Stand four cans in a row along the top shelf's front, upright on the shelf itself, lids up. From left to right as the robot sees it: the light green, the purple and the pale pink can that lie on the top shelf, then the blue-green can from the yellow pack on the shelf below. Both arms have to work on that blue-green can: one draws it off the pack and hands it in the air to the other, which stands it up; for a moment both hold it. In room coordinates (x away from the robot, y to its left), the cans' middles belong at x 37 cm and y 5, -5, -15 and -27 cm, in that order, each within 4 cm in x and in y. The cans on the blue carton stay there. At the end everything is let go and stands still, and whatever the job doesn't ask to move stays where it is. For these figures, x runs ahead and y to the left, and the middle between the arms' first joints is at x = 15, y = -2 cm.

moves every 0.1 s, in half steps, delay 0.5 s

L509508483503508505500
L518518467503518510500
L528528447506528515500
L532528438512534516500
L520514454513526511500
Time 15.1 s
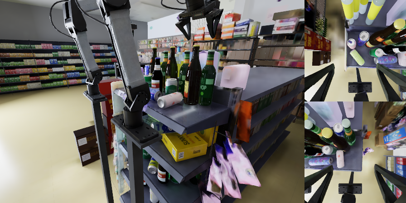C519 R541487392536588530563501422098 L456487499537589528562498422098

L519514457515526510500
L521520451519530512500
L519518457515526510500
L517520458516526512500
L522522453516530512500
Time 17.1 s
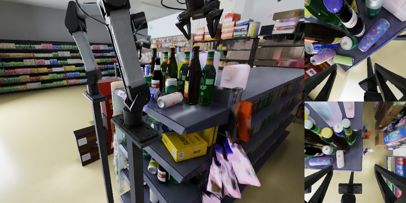C519 R541487392536588530563501422098 L476515454520596522480526405087

L523540455517528509500
L525546458518530511500
L532550459519532510500
L531548462518532511500
L530546471517530509500
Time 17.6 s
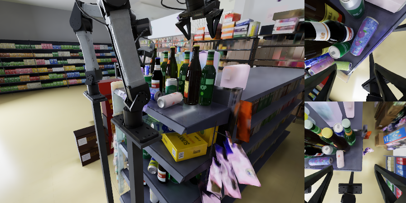C519 R541487392536588530563501422098 L480523442517595525461530413087

L532538479515528505500
L530532483515526505500
L524528486513522506500
L520516491509518504500
L522508494507516500500
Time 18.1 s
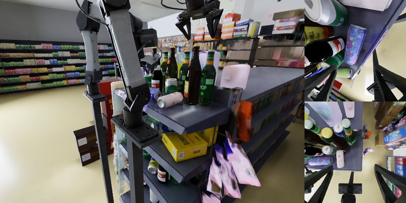C519 R541487392536588530563501422098 L486534433515594529444533424087

L526504497505514497500
L528506496506512499500
L525506500506512499500
L527506499506512499500
L530502499507512496500
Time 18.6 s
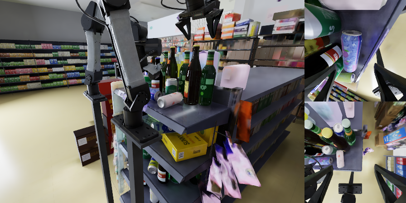C519 R541487392536588530563501422098 L488540432513594532436533431087

L527502499505510497500
L523496500505508497500
L521492500504506495500
L521490497503504494500
L520490498501504495500
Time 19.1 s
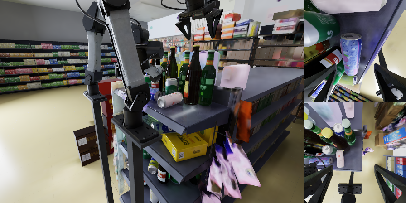C519 R541487392536588530563501422098 L490543432513593534432533435087

L520490498501504495500
L515492498
L509494500
L504498500
hold
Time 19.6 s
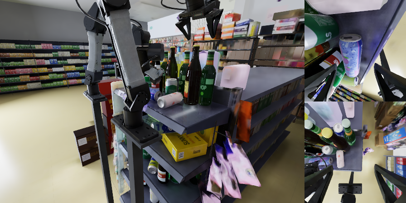C519 R541487392536588530563501422098 L491543432514593535431534437087

hold
hold
L506514506
L510530510500502500500
L507548517
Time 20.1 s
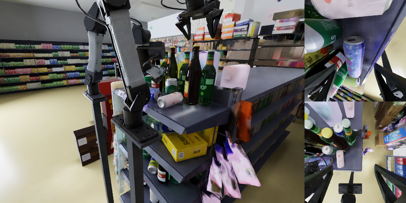C519 R541487392536588530563501422098 L492542432516592535430535438087

L495556528502502508500
L487556530503500510500
L485548527503500510500
L484542521503500510500
L483538519503500510500
L483536519502500508500
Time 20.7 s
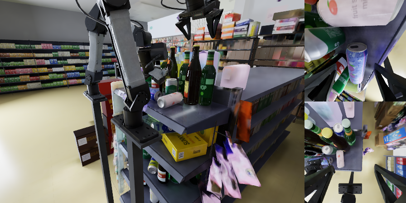C519 R541487392536588530563501422098 L497546432520592533431538438087

L483532519502500508500
L481530520502498508500
L480530518502498508500
L482532517502498508500
L481528515502498508500
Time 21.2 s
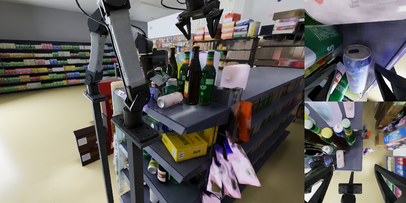C519 R541487392536588530563501422098 L498552434520592534430537439087

L480522514502498508500
L480516514501498506500
L480516514501498506500
L480514514501498506500
L479514512501498506500
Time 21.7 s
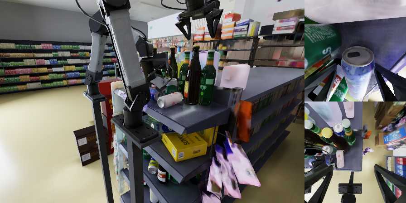C519 R541487392536588530563501422098 L499555435520592534430537439087

L484510509
L491504505
hold
hold
hold
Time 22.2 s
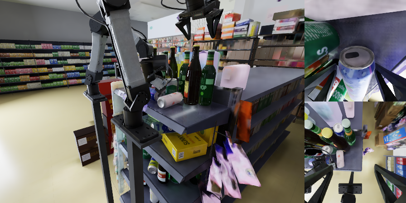C519 R541487392536588530563501422098 L497557436517592535429536439087

hold
L501496497498500501460
L501496497498500501460
L501496497497500499460
L501498497497500499460
L501498497498500501460
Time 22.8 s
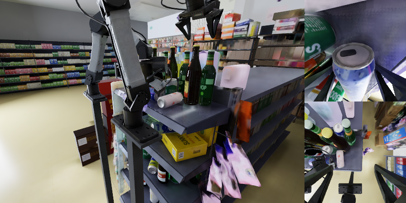C519 R541487392536588530563501422098 L496558437516592535429536439087

L501498497498500501460
L499484489
L497468483
L489446476499500494490
L486424476500498488490
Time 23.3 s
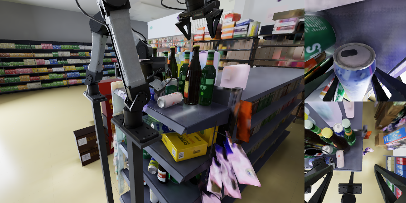C519 R541487392536588530563501422098 L496558437516592535429536439065

L485392469499494470490
L486372467498488455490
L495380475496480445490
L491404489499474445490
L498432504500470447490
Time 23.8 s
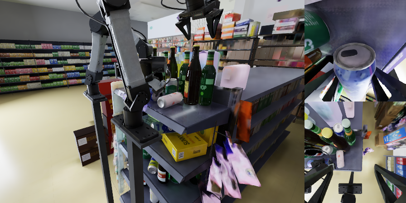C519 R541487392536588530563501422098 L491556436510594534427530438065

L507442508500468447490
L518442508498468444490
L520442511500468443490
L520442511499468441490
L520444514499466441490
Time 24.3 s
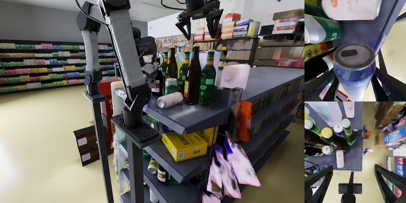C519 R541487392536588530563501422098 L487539429530591528442541430065

L521442516497466442490
L522442518497466442490
L520440519497466442490
L517438518496466440490
L516438521496464440490
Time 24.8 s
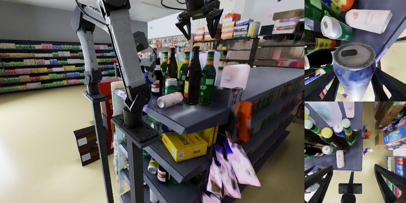C519 R541487392536588530563501422098 L489534428550582528467548419065

L515436522495464438490
L511438524495462438490
L508438523493462439490
L504438523493462439490
L502438524493462439490
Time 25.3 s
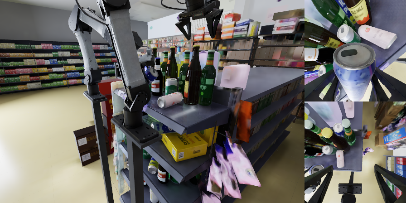C519 R541487392536588530563501422098 L493530428568566532497546411065

L498442524491460440490
L495444524491460440490
L492452523490460441490
L488464523492458445490
L484486525492458449490
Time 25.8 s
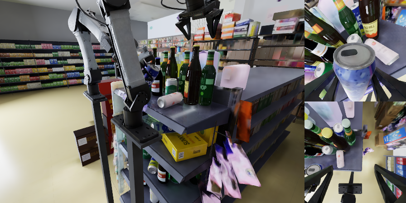C519 R541487392536588530563501422098 L495528429578549538521536409065

L482498524490458450490
L483512523493464460490
L485516522497470470490
L488512519500476477490
L488508516502480483490
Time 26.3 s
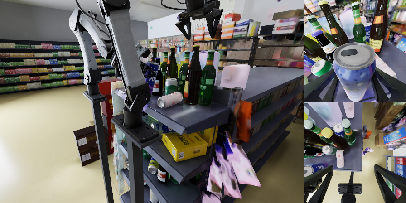C519 R541487392536588530563501422098 L496524430583529547545515412065

L487504514504482486490
L486502512503484489490
L488500511502486487490
L488492511502486487490
L487498510504488491490
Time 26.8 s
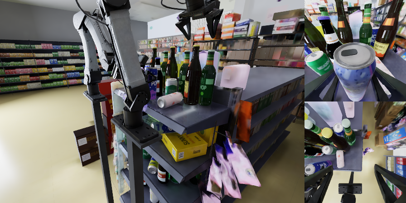C519 R541487392536588530563501422098 L496531431581520555555504417065

L487504510505488493490
L487508510505488493490
L487510510506490494490
L488508507505492497490
L487508505506494499490
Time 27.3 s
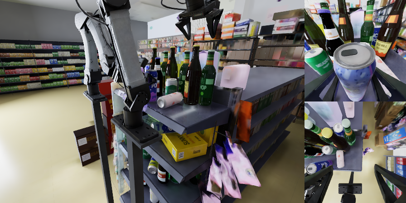C519 R541487392536588530563501422098 L496533432581519556557502418065

L489508504506494499490
L489508504506494499490
L489508504507494500490
L489508504505496501490
L491508505
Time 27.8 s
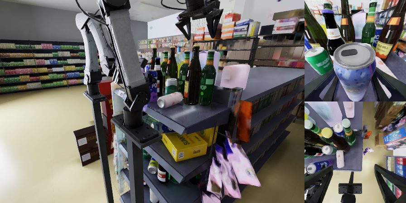C519 R541487392536588530563501422098 L496533432580517558559500419065

L493508504
L495508503
L495508503
L498508504
L497508502
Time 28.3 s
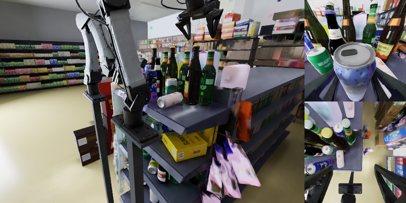C519 R541487392536588530563501422098 L495533432579515560561500420065

L498508501
L498508501
L498508501502502503533
L498508501502502503533
L500506500502502503525
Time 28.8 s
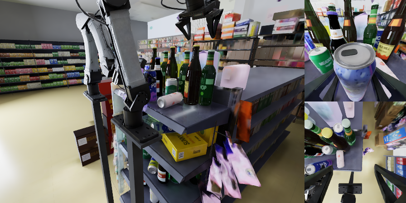C519 R541487392536588530563501422098 L494533433578514561561499421065

L509486492
L511484491494502494500
L511484491494500494500
L504480486493500495500
L497476483493500495500
L487470477490500490500
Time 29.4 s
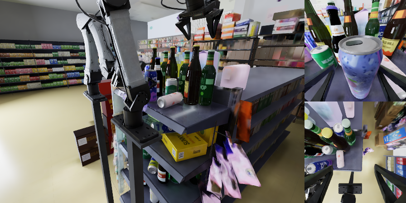C519 R541487392536588530563501422098 L493536434578515561561505421096

L483464475487500485500
L472464472486502483500
L464466470485504481500
L457470469482508480500
L454474468477510481500
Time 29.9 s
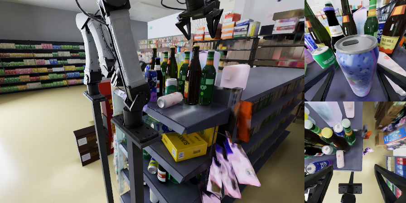C519 R541487392536588530563501422098 L492536432578517561560512421096

L447480480475510484500
L445486488471512486500
L444492507464508486500
L438506529467506494500
L440520553469498499500
